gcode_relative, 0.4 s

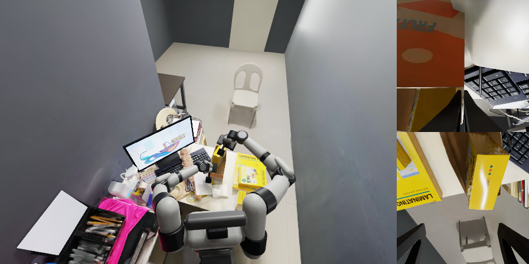R 520 -172 291, 18 -8 -98, 56 83 4, 73. L 473 -61 91, 46 -11 -88, 23 97 0, 3. Camera -98 47 1231, 63 -3 -77, -8 -100 -2

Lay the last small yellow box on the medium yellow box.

T1 G91 G1 X40.5 Y10.3 Z-56.1 A-0.4 B-0.6 C-1.5 S74.6
T2 G91 G1 X0.0 Y0.0 Z0.0 A0.0 B0.0 C0.0 S0.0
